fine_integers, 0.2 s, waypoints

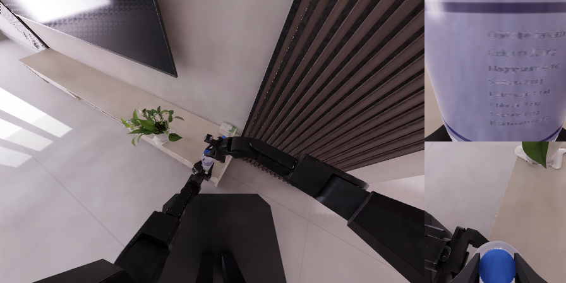R 459 49 196, 16 75 -64, 98 -21 -1, 28. L 461 49 54, 88 -47 -9, -47 -88 1, 59. Base. Camera 220 24 713, 50 0 -87, 0 -100 0
45898,4911,19595,-19039,-15297,-8839,2756,46099,4858,5384,20350,-4985,18635,5866,0,0,0

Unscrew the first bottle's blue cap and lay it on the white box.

46096,4749,19424,-17524,-16668,-8046,0,46094,4860,5386,20297,-5125,18641,1836,1,-3,0
